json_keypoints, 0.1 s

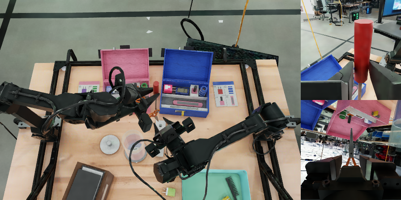R -20 -13 221, 83 45 -34, -53 83 -19, 32. L 15 10 389, 50 -84 -21, -86 -51 1, 16. Camera -304 13 1033, 42 1 -91, 0 -100 -1
{"right": {"points": [-119.4, -66.4, 261.3, -6.5, -34.1, 225.4, -33.9, 8.9, 215.6]}, "left": {"points": [-45.5, 110.8, 414.5, -0.8, 0.8, 389.6, 29.9, 19.1, 389.3]}}

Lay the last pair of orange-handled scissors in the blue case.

{"right": {"points": [-119.6, -66.3, 261.2, -6.5, -34.4, 225.4, -34.2, 9.3, 215.5]}, "left": {"points": [-45.5, 110.7, 414.8, 5.9, 4.8, 389.8, 23.1, 15.0, 389.6]}}
